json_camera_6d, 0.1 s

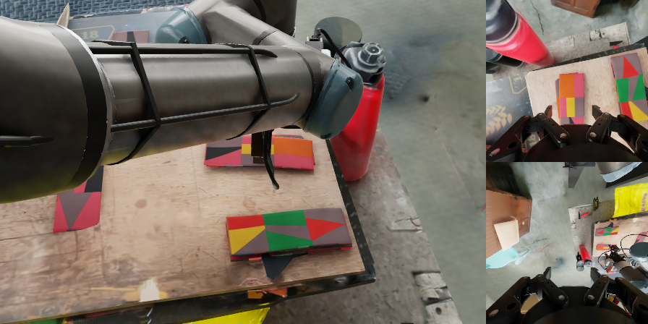R 369 -105 471, -1 17 99, -100 -1 -1, 87. L 28 -35 902, 0 63 78, -5 78 -62, 88. Camera 716, 0 -63 -78
{"right": {"position": [0.369, -0.105, 0.471], "rotation": [-0.011, 0.986, -0.168, -1.000, -0.012, -0.005], "gripper": 0.087}, "left": {"position": [0.028, -0.035, 0.902], "rotation": [0.999, 0.042, -0.034, -0.054, 0.779, -0.624], "gripper": 0.088}}

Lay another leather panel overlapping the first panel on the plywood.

{"right": {"position": [0.369, -0.105, 0.471], "rotation": [-0.011, 0.986, -0.168, -1.000, -0.012, -0.005], "gripper": 0.087}, "left": {"position": [0.026, -0.022, 0.918], "rotation": [0.999, 0.042, -0.034, -0.055, 0.779, -0.625], "gripper": 0.088}}
